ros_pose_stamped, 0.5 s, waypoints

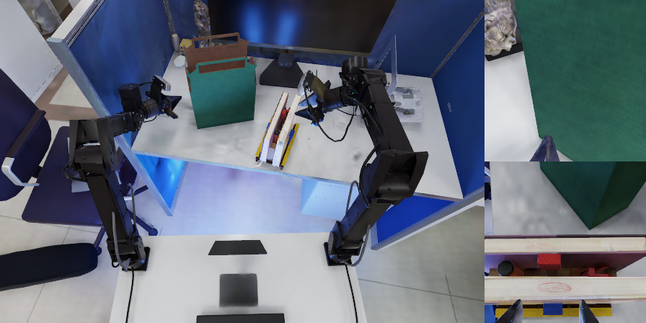R 391 -202 218, 31 66 -68, 92 -40 2, 39. L 537 204 116, 65 -70 -29, -72 -69 3, 0. Camera -164 0 858, 50 -2 -86, -3 -100 1
right_pose: {position: {x: 0.3908, y: -0.2018, z: 0.2182}, orientation: {x: -0.766, y: -0.504, z: -0.339, w: 0.211}}
right_gripper: {position: 0.0387}
left_pose: {position: {x: 0.5372, y: 0.2041, z: 0.1155}, orientation: {x: 0.742, y: -0.309, z: 0.542, w: 0.246}}
left_gripper: {position: 0.0000}

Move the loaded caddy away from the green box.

right_pose: {position: {x: 0.4025, y: -0.1592, z: 0.1872}, orientation: {x: -0.759, y: -0.504, z: -0.343, w: 0.228}}
right_gripper: {position: 0.0403}
left_pose: {position: {x: 0.5395, y: 0.2063, z: 0.1148}, orientation: {x: 0.744, y: -0.305, z: 0.544, w: 0.239}}
left_gripper: {position: 0.0002}
